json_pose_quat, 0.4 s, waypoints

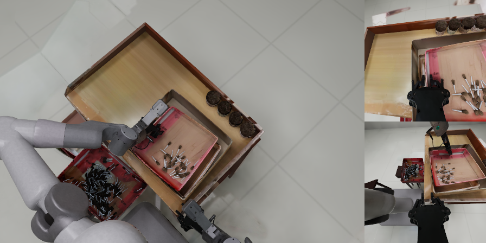R 246 18 141, -5 78 -63, 100 6 -1, 23. L 399 319 86, 59 12 -80, 6 -99 -11, 17. Camera 173 -54 1351, 23 23 -95, 71 -70 0
{"right": {"position": [0.246, 0.018, 0.141], "rotation": [0.316, -0.620, -0.656, -0.292], "gripper": 0.023}, "left": {"position": [0.399, 0.319, 0.086], "rotation": [0.061, -0.948, -0.010, -0.313], "gripper": 0.017}}

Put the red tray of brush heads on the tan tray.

{"right": {"position": [0.247, 0.019, 0.141], "rotation": [0.317, -0.625, -0.651, -0.292], "gripper": 0.024}, "left": {"position": [0.398, 0.317, 0.096], "rotation": [0.061, -0.948, -0.008, -0.312], "gripper": 0.018}}
